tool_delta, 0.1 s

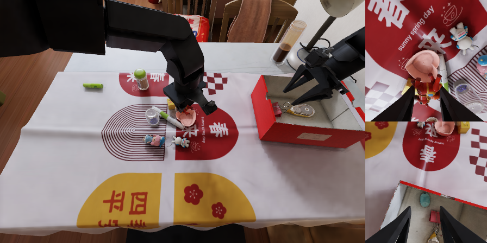R 293 339 272, -53 84 -11, -20 0 98, 41. L 8 416 291, 0 100 -1, -75 -1 -66, 35. Base. Camera 500, 1 87 49, 100 -1 0

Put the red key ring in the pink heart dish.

R500500500500500500501 L501500521500501503494 B500500500
